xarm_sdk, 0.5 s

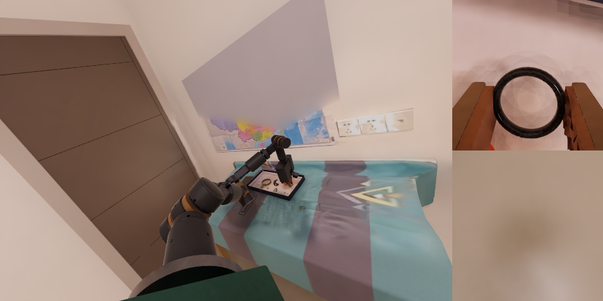R 516 -418 -253, 54 1 -84, -2 -100 -2, 72. L 540 731 37, 1 0 -100, -78 -63 -1, 21. Base. Head 77 37. Camera 200 39 609, 11 94 -31, 90 -23 -38
right.set_servo_cartesian([515.5, -418.5, -252.9, -178.5, -32.5, -2.1])
right.set_gripper_position(850)
left.set_servo_cartesian([540.2, 731.5, 36.9, -179.6, -0.2, -51.0])
left.set_gripper_position(248)
base.move(0.0, 0.0, 0.0)
head.move(77.0, 37.0)

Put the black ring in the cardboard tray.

right.set_servo_cartesian([515.4, -418.6, -252.9, -178.5, -32.6, -2.1])
left.set_servo_cartesian([538.8, 731.6, 18.9, -179.9, -0.2, -50.9])
left.set_gripper_position(115)
